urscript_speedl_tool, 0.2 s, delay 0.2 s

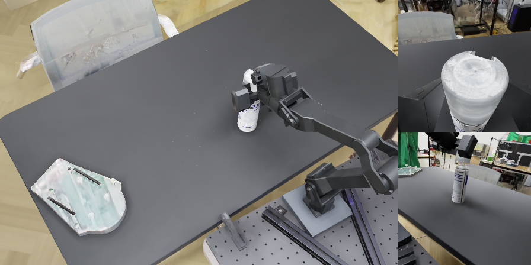R 153 1044 875, -36 44 82, 92 0 40, 54. Camera 1261, 0 83 56, 100 0 0

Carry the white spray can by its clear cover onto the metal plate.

speedl(in_tool([-0.028, 0.000, 0.011, 0.00, 0.00, 0.00]), a=5)
rq_move(128)
